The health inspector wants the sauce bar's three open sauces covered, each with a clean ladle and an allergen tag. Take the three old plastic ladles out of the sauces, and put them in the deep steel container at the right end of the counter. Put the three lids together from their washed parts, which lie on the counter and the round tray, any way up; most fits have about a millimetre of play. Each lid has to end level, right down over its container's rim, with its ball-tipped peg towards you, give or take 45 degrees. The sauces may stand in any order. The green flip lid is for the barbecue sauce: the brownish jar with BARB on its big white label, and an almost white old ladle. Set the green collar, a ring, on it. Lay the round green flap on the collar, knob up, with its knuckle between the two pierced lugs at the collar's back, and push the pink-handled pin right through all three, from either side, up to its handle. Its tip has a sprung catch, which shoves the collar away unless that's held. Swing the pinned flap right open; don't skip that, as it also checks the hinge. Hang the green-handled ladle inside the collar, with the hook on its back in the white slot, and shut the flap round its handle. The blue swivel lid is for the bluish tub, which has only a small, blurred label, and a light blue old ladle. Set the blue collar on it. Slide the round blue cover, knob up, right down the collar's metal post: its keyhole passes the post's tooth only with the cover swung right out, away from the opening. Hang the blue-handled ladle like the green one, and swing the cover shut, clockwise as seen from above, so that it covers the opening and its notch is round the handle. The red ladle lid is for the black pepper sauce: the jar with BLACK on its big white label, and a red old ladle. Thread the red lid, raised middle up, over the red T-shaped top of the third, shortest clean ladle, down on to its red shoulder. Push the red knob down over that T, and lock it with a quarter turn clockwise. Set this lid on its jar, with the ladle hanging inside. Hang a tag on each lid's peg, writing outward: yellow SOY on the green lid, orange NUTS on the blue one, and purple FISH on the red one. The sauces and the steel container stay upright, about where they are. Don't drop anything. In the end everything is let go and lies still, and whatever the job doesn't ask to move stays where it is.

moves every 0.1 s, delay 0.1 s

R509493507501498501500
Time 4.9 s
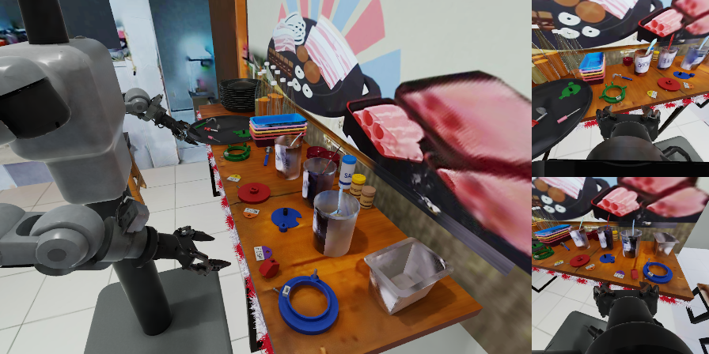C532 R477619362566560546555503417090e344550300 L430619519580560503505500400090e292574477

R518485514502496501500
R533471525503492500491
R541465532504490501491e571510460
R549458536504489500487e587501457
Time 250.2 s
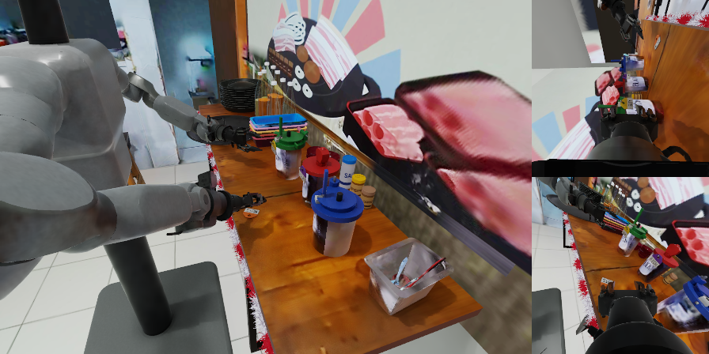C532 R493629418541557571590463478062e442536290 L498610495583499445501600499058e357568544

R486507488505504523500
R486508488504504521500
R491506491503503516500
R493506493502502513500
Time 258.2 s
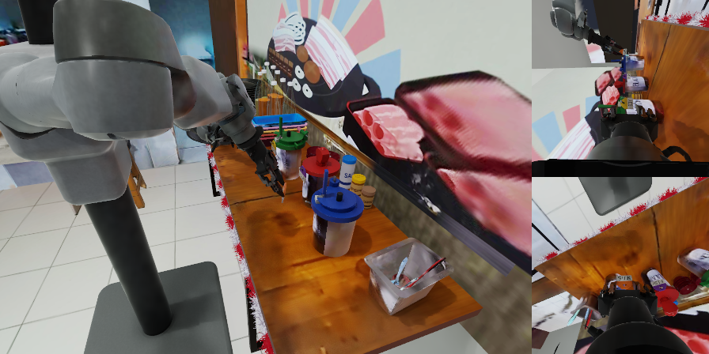C532 R517606406552585502508492599049e468512316 L498610495583499445501600499058e357568544

R526495501494496490490
R518499500497498497490
R510499500e501492505
R504499500e500493504
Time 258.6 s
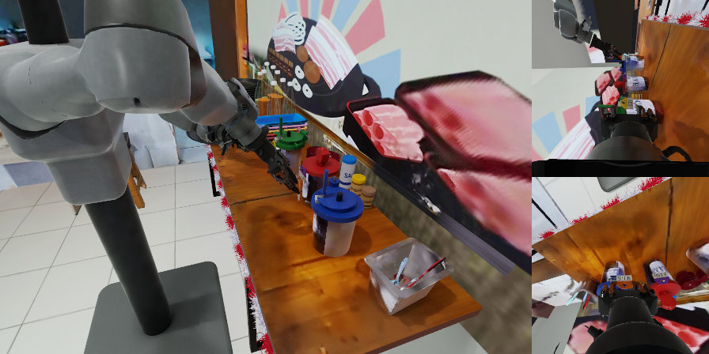C532 R526604406562579498503500600049e471508323 L498610495583499445501600499058e357568544

R502498501
R501498501
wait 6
R499505491501501500490
R498510483
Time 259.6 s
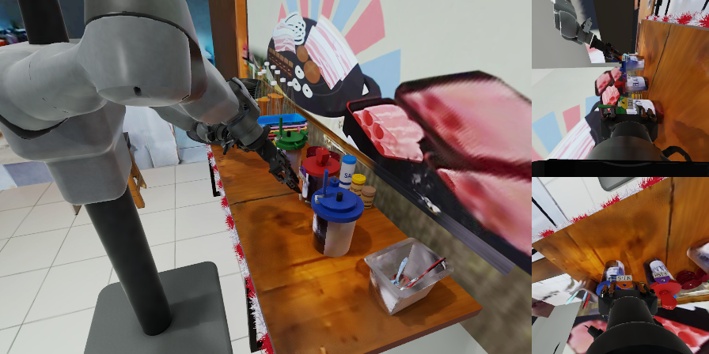C532 R526604406562579498503500600049e471507323 L498610495583499445501600499058e357568544

R497515475
R496517473500502501490
R498514479e493502489
R501509487e496499495
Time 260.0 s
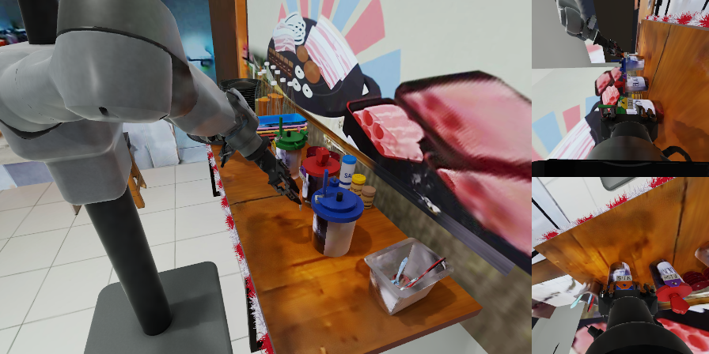C532 R526610397561579498505499600049e468509317 L498610495583499445501600499058e357568544

R503503494
R502501497
hold
hold
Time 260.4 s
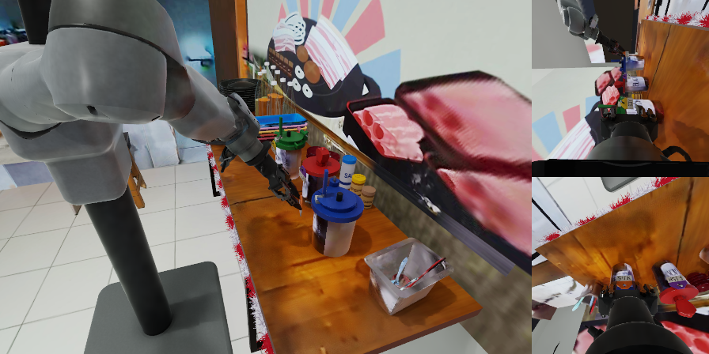C532 R526610395561579498505499600049e467508316 L498610495583499445501600499058e357568544

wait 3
R502500499
R503500499
R504500499
R505500500
R505500500
R505500500
